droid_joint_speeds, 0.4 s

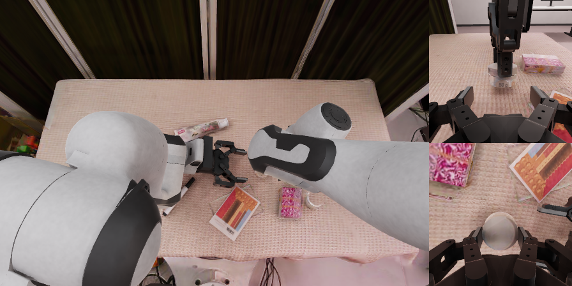R joints -2 16 11 -140 27 155 108, 474 -149 58, -1 25 -97, -18 95 24, 48. L joints -22 37 6 -125 -101 111 115, 473 -82 45, 2 -94 -34, -100 -2 0, 78. Camera 212 0 838, 39 1 -92, 4 -100 0

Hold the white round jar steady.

[0.00, 0.00, 0.00, 0.00, 0.00, 0.00, 0.00, 0.90, -0.06, 0.13, -0.11, 0.13, -0.13, 0.10, 0.02, 0.08]
